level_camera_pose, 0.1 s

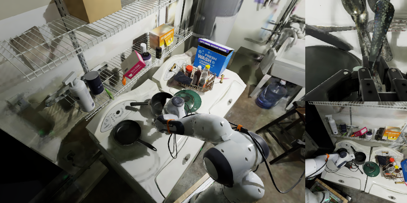R 70 979 610, -19 95 25, -79 0 -61, 14. Camera 1056, 0 78 62, 100 0 0
R518745403481595525421500439014

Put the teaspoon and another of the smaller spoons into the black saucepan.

R517726401481595525420500440000
